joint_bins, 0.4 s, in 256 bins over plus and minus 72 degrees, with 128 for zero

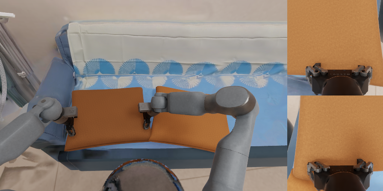R joints 45 70 -106 92 65 -21 -26, 511 0 78, 13 32 -94, 97 13 18, 96. L joints 149 12 -106 -104 -11 32 66, 452 375 123, 20 -7 -98, -97 -15 -18, 96. Camera 2 4 1020, 61 -2 -79, -1 -100 2

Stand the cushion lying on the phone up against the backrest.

136 123 135 133 123 122 135 237 120 126 123 128 131 124 125 238
